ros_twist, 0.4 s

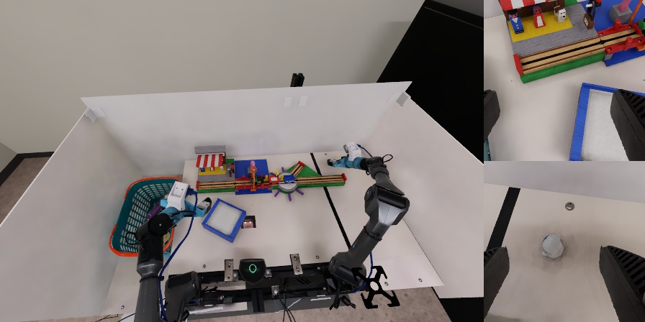R 525 -480 70, 70 12 -70, 18 -98 0, 74. L 276 247 211, 71 -28 -65, -35 -94 1, 90. Camera -68 77 866, 62 -3 -79, -7 -100 -1

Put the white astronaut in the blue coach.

right_twist: {linear: {x: 0.014, y: 0.002, z: -0.010}, angular: {x: -0.02, y: -0.01, z: 0.31}}
right_gripper: {position: 0.062}
left_twist: {linear: {x: 0.000, y: 0.000, z: 0.000}, angular: {x: 0.00, y: 0.00, z: 0.00}}
left_gripper: {position: 0.090}
